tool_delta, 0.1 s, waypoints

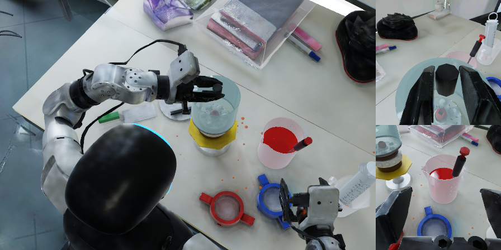R 227 739 244, -3 34 94, 100 0 3, 69. L 63 685 428, 96 26 12, 13 -2 -99, 21. Camera 927, 0 89 45, 100 0 0

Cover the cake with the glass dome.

R500500500500499499501 L465499510500499502479
